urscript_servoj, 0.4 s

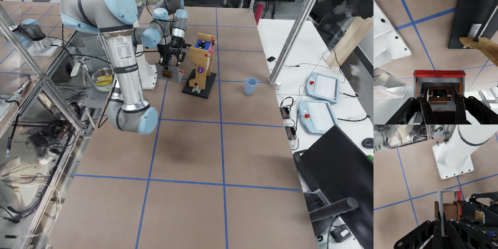R joints 21 -69 143 -118 105 -91, 241 -207 266, 0 4 -100, 27 96 4, 7. L joints -21 -134 -95 -130 -119 -168, 265 -135 219, -16 -68 -72, 97 -25 1, 60. Camera 414 -1141 1008, -3 58 -82, 100 6 0
servoj([0.3663, -1.2083, 2.4876, -2.0625, 1.8279, -1.5883]) # right
rq_move(234) # right
servoj([-0.3656, -2.3387, -1.6567, -2.2757, -2.0717, -2.9268]) # left
rq_move(79) # left

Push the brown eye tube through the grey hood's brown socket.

servoj([0.3675, -1.2088, 2.4871, -2.0641, 1.8282, -1.5887]) # right
rq_move(255) # right
servoj([-0.3546, -2.3597, -1.6428, -2.2668, -2.0614, -2.9246]) # left
rq_move(196) # left
